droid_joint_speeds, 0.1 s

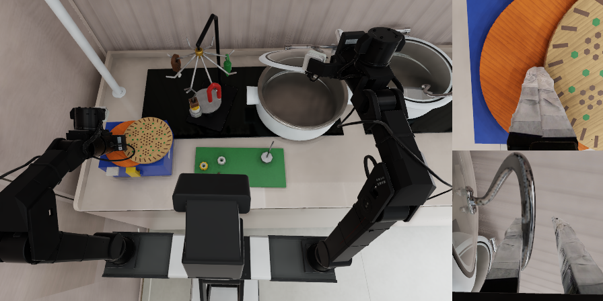R joints 6 101 -109 17 -1 -91, 503 -287 379, 95 9 -29, 29 3 96, 30. L joints 0 84 -57 27 1 -4, 314 334 147, 50 3 -87, 7 -100 0, 0. Camera 9 -31 844, 37 2 -93, 3 -100 -1

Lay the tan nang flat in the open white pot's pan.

[-0.01, 0.44, -0.96, 0.36, 0.02, 0.00, 0.72, 0.01, -0.02, -0.05, 0.04, -0.01, 0.01, 1.00]
